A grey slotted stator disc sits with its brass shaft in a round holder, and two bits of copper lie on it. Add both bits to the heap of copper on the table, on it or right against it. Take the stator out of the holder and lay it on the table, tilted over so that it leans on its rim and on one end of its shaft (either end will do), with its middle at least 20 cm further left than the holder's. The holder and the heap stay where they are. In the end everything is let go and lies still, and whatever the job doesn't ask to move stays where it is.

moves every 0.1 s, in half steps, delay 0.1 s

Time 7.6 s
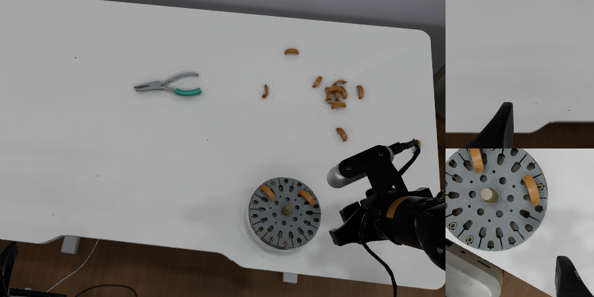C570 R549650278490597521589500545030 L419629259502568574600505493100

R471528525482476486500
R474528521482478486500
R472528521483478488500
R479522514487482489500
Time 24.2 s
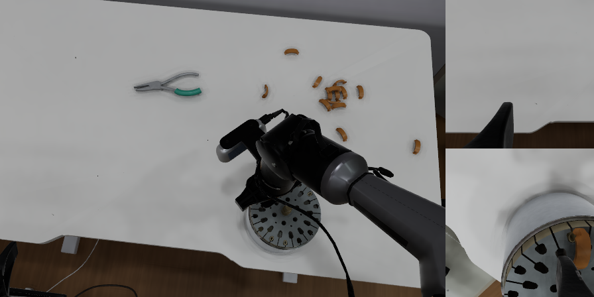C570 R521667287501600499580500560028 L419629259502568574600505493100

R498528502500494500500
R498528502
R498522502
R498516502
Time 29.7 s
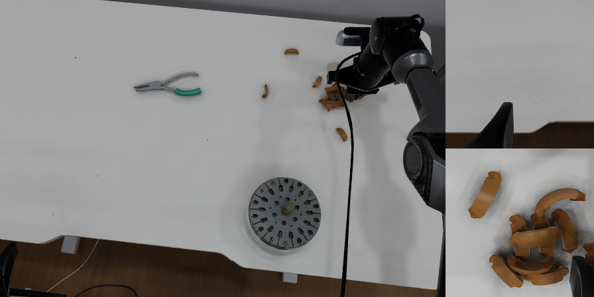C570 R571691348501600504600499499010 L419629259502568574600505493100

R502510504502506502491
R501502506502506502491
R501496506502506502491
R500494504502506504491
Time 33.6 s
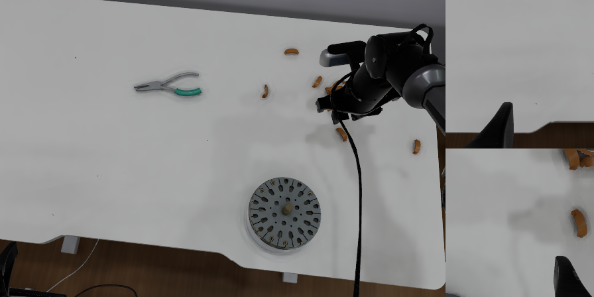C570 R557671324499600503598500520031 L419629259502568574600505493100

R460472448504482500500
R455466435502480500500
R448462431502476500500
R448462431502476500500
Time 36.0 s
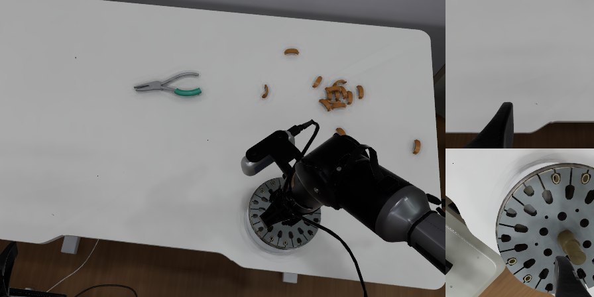C570 R529659280497600503581501558031 L419629259502568574600505493100

R498502496
R498502496
R498500496
hold
hold
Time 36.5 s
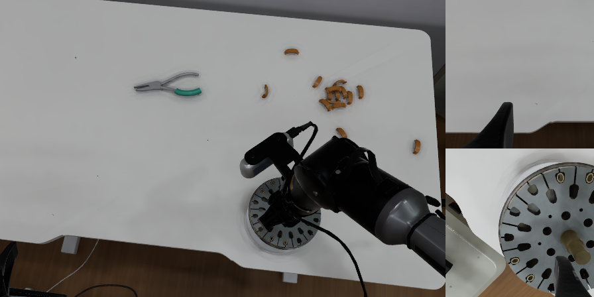C570 R528659279496600504581501559031 L419629259502568574600505493100

hold
hold
hold
R500520500
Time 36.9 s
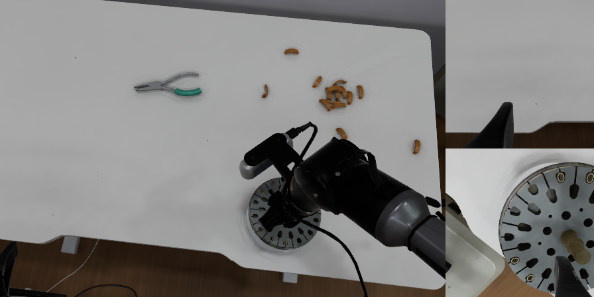C570 R528659279497600504581500559031 L419629259502568574600505493100

R500534502
R500542502
R500542502
R502538500
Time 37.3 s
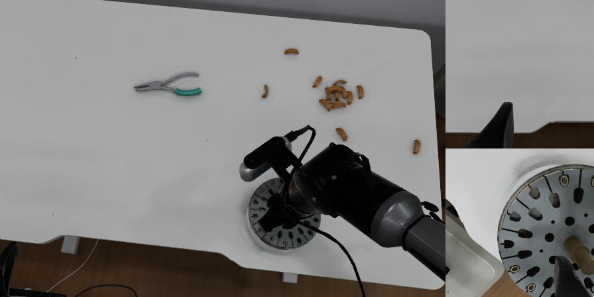C570 R528663280496600505581500559031 L419629259502568574600505493100

R502532500
R502528500
R502526502
R502526502
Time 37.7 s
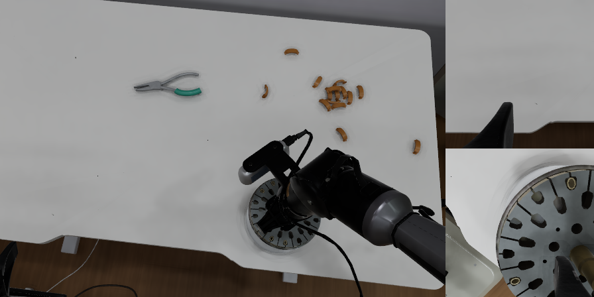C570 R528667280496600505580500559031 L419629259502568574600505493100

R504528500
R504522500
R504516500
R504510500
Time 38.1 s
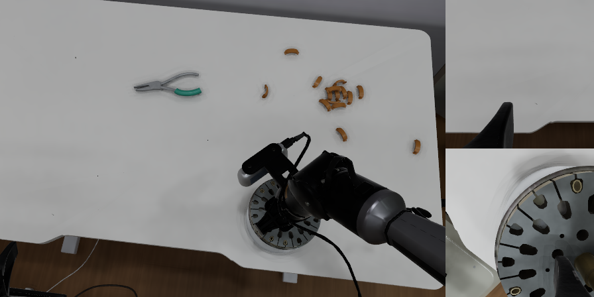C570 R528669280496600505580500559031 L419629259502568574600505493100

R504508500
R504508500
R504508500
R502504500
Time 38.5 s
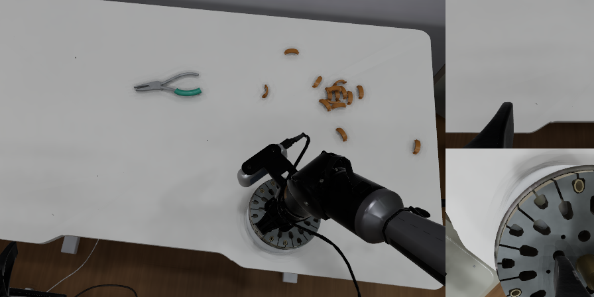C570 R528670280496600504580500560031 L419629259502568574600505493100

hold
hold
hold
R500500500500500500468
R500500500500500500468
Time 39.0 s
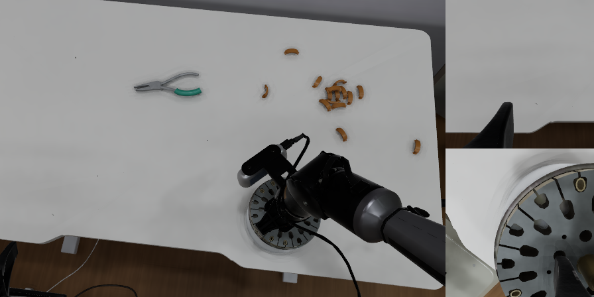C570 R528670280497600504580500560018 L419629259502568574600505493100

R500500500502500500483
R498500498500500500486
R498500498500500500486
R500500500500502500486
R498490502
R496480504
R496480504
R497482506
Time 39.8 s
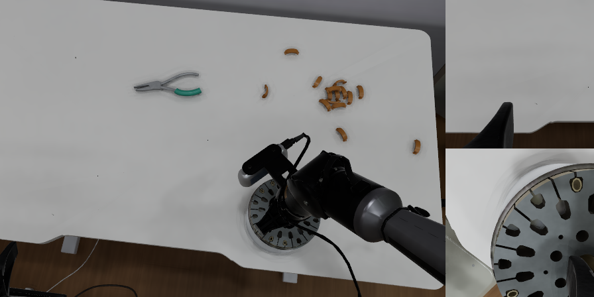C570 R528670280497600504581500559014 L419629259502568574600505493100

R497482506
R495482507
R495482507
R495482507
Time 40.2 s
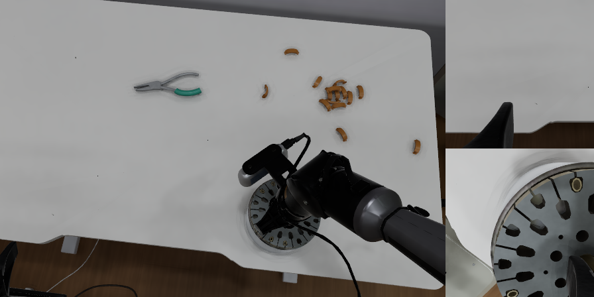C570 R529670279498600503581500559014 L419629259502568574600505493100

R495484509
R493484511
R493486509504498504490
R493488509504498504490
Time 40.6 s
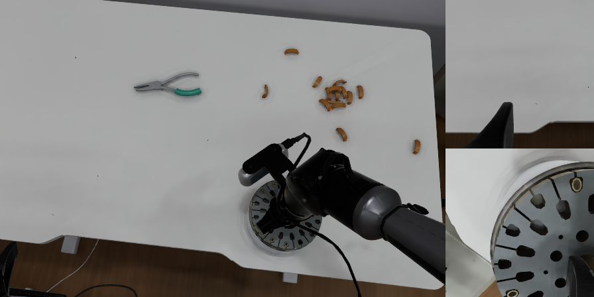C570 R529670279499600502581500559014 L419629259502568574600505493100

R493490509504498504490
R495492507
R496494504
hold
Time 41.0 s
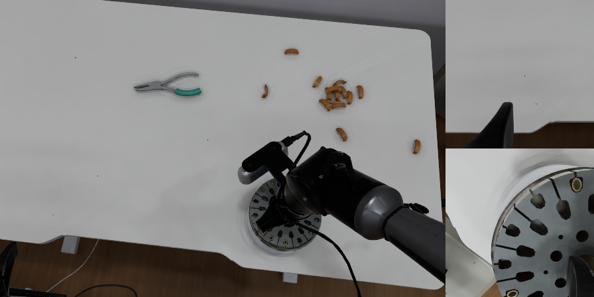C570 R528669280498600503581500559014 L419629259502568574600505493100

hold
hold
hold
R498484500
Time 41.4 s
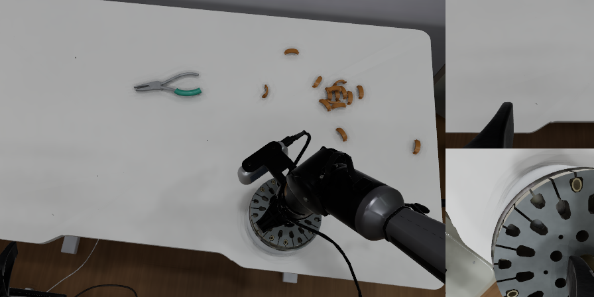C570 R528669280498600503581500559014 L419629259502568574600505493100

R498468500
R500456500
R498452502
R498452500
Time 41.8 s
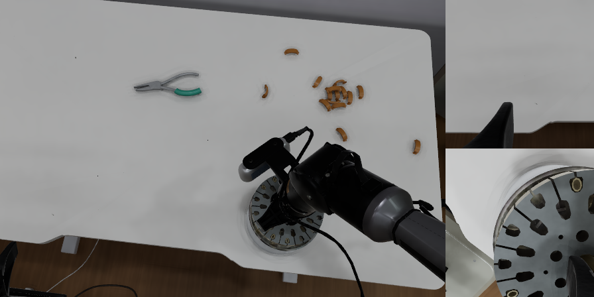C570 R528663280498600504581500559014 L419629259502568574600505493100

R500454498
R500452498
R498452498
R498452498
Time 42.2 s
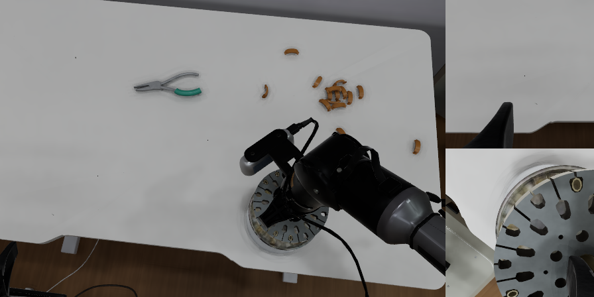C570 R529655280498600504581500559014 L419629259502568574600505493100

R498452498
R494450499502498502490
R488446499504496504490
R458458507511492513490
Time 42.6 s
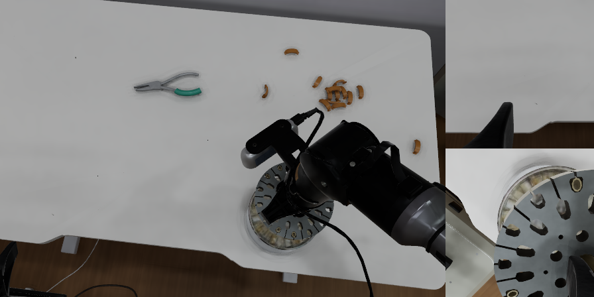C570 R528647281497600505581499559014 L419629259502568574600505493100

R431470516520486520490
R441484514516488518490
R430498520520488522490
R420506525523488526490
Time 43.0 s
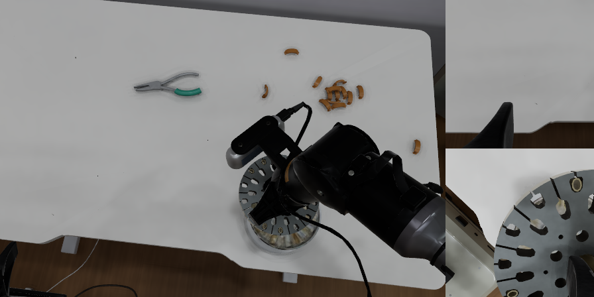C570 R521644282489599513576500564014 L419629259502568574600505493100

R422510523523490526490
R418522523523490528490
R416532525525490529490
R422532525523490526490
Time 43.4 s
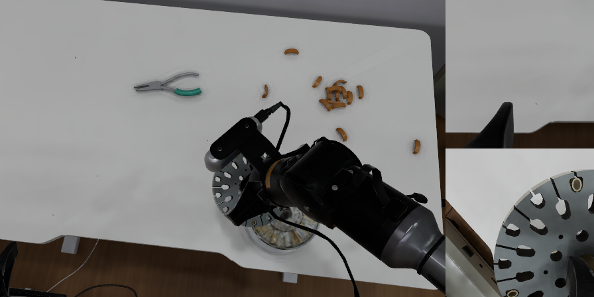C570 R510647285476594523572502569014 L419629259502568574600505493100

R416534527525490529490
R412532528528492533490
R417528529528494533490
R415526529528494535490
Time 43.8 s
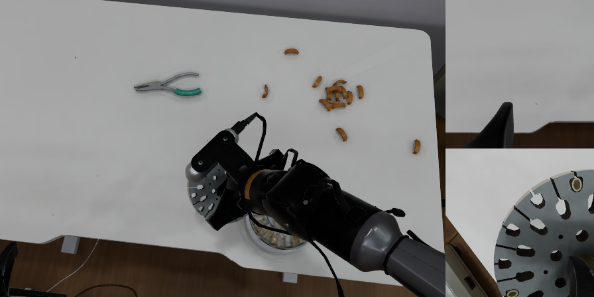C570 R499655287464588531568502574014 L419629259502568574600505493100

R411526532530494537490
R415520531530494535490
R413518534532496537490
R411516536533496541490
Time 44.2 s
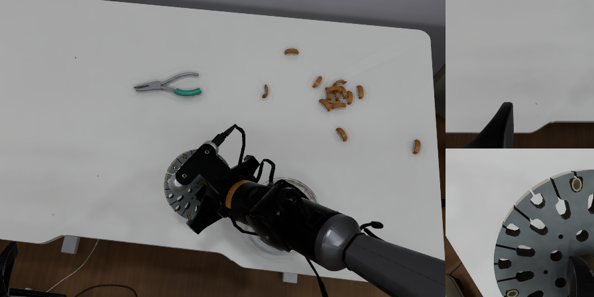C570 R489664289452580537564503577014 L419629259502568574600505493100

R415510533531496541490
R423512529531496541490
R430512526530496539490
R438508523528498539490
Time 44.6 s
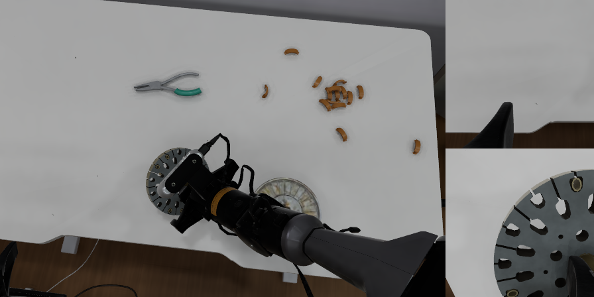C570 R480673292442568544563503578014 L419629259502568574600505493100

R450498520526498533490
R462490516521500528490
R469482515519500524490
R473480515517500522490
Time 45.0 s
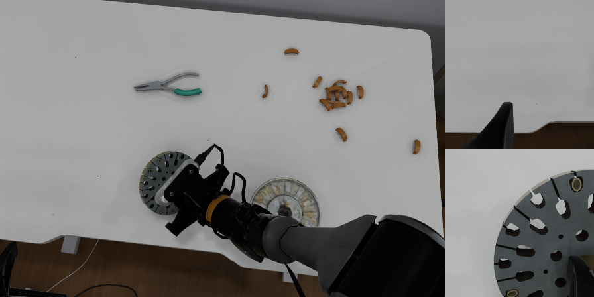C570 R476679293437562547562503579014 L419629259502568574600505493100

R475482515514500521490
R477484513512500519490
R481488510512502517490
R483492510510500515490
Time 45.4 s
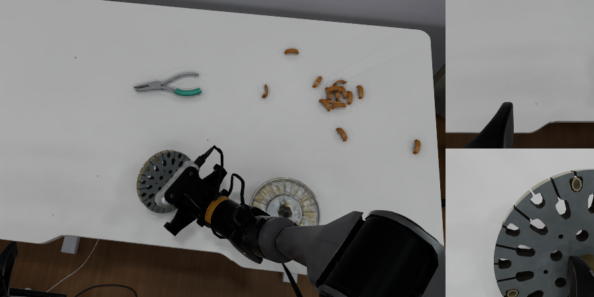C570 R475680294435558549562503579014 L419629259502568574600505493100

R483496508509500513490
R485494508507500511490
R489492505507500509490
R490492505505500510490
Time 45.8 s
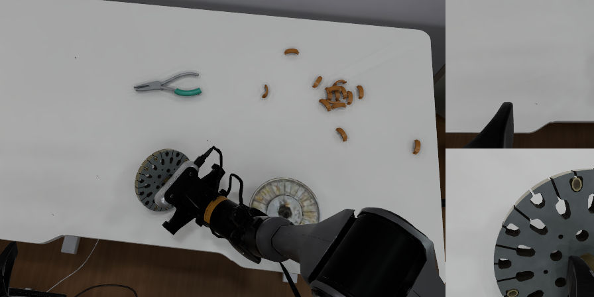C570 R474681295434556550561503579014 L419629259502568574600505493100

R490492503505500510490
R490492503505502510490
R490492503505500510490
R492490503505500508490
R492490503505500506490
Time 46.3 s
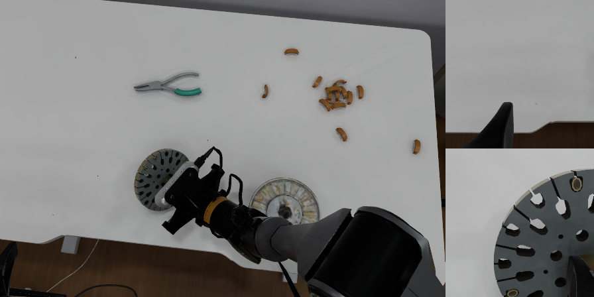C570 R474681295433555550561503579014 L419629259502568574600505493100

R494490501
R494490501
R496490502
R496490502
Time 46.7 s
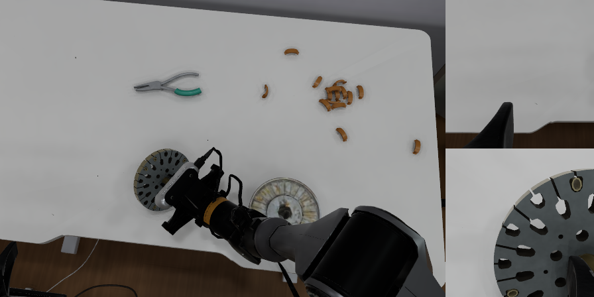C570 R473681294432554550561503579014 L419629259502568574600505493100

R496490502
R498492502
R498492502
R498492502
R498492502
R498494502
R498494502
R500494502
R500496502
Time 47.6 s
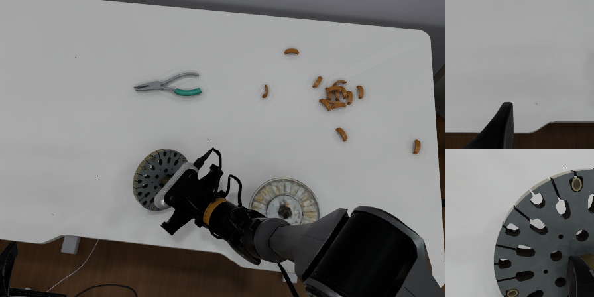C570 R473681295432553550561503579014 L419629259502568574600505493100

R500496502
R500496502
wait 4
R500498502500500502526
R500498502500500500526
R504508500498502498520
R524568481484500480500
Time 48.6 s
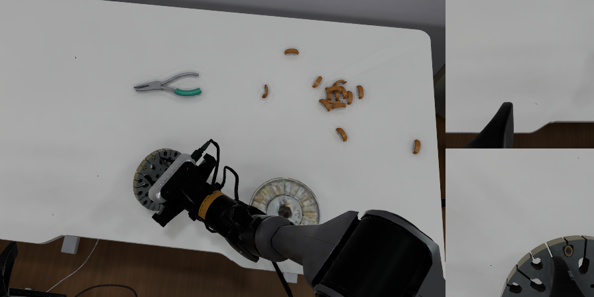C570 R469668298426539555561503579039 L419629259502568574600505493100

R529588475479500474500
R528578477482500478500
R522558482486500483500
R533522474491500489500
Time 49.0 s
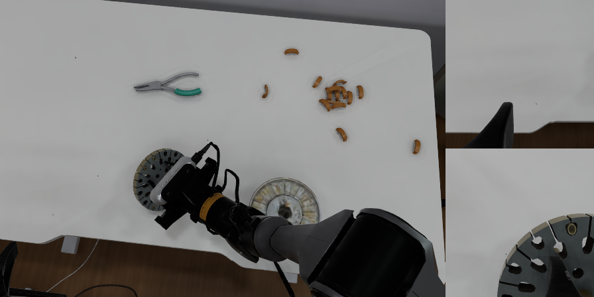C570 R472677296430549552561503579039 L419629259502568574600505493100

R545488467495500494500
R546446465493500491500
R539410472488500485500
R522386483481498476500
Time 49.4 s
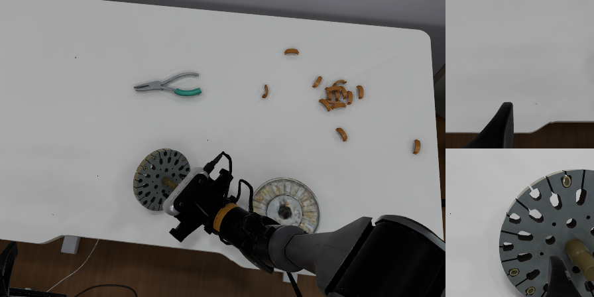C570 R479672290434556549561503579039 L419629259502568574600505493100

R513380491474498469500
R503384494472498465500
R502384496474496467500
R501422494483496478500
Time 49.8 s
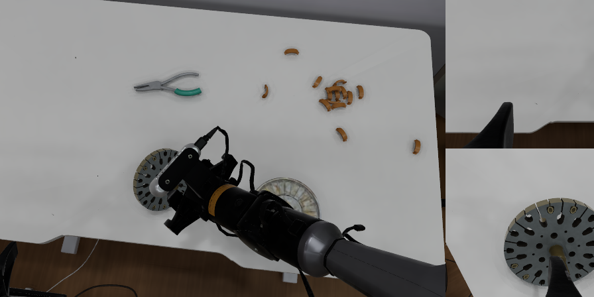C570 R481654290446574540562503578039 L419629259502568574600505493100

R501456494493496489500
R500482496
R494484499
R492482501
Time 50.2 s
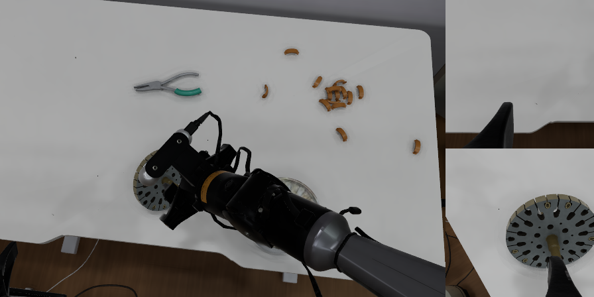C570 R482651289450579535562503579039 L419629259502568574600505493100

R492482503
R492482503
R494486503
R496492500
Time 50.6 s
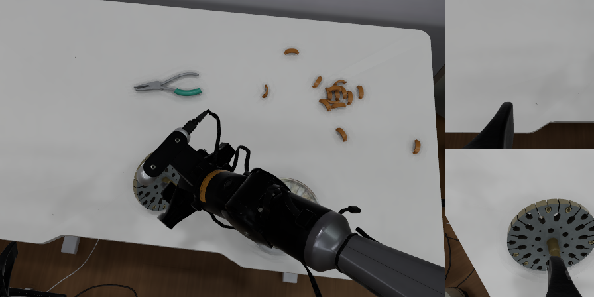C570 R481649289449578536561503579039 L419629259502568574600505493100

hold
hold
hold
hold
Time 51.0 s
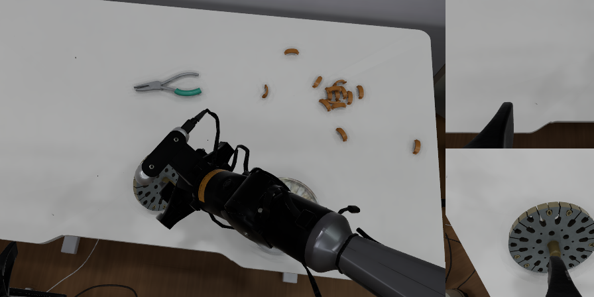C570 R481649289449578536561503579039 L419629259502568574600505493100

hold
hold
hold
hold
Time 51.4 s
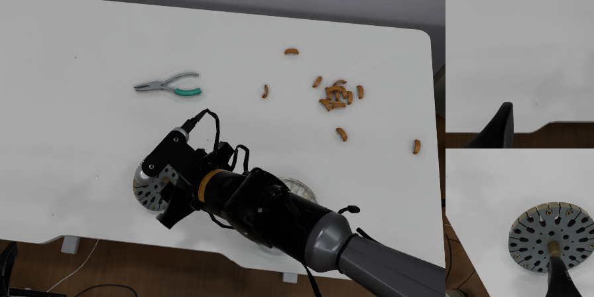C570 R481649289449578536561503579039 L419629259502568574600505493100

hold
hold
hold
hold
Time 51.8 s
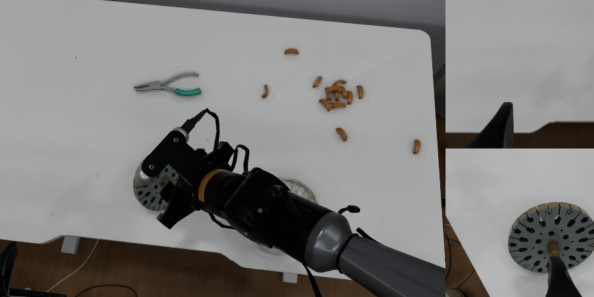C570 R481649289449578536561503579039 L419629259502568574600505493100

hold
hold
hold
hold
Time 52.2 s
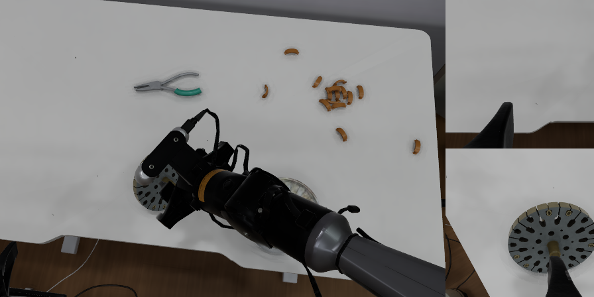C570 R481649289449578536561503579039 L419629259502568574600505493100

done
